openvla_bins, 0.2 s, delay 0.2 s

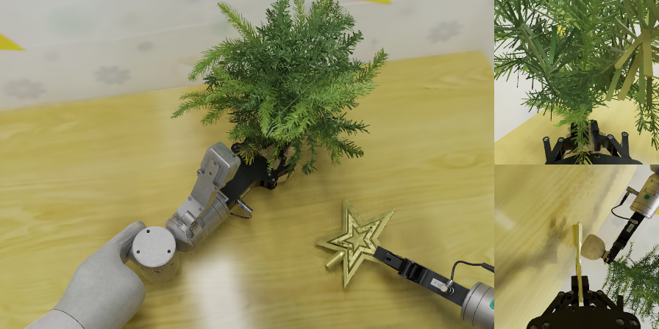R 203 135 841, -70 -34 63, -56 -27 -78, 5. L 48 -32 893, 68 -64 36, 73 62 -29, 17. Camera 893, 0 -42 -91

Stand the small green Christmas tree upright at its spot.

128 128 128 128 128 128 0 128 127 128 128 128 128 0
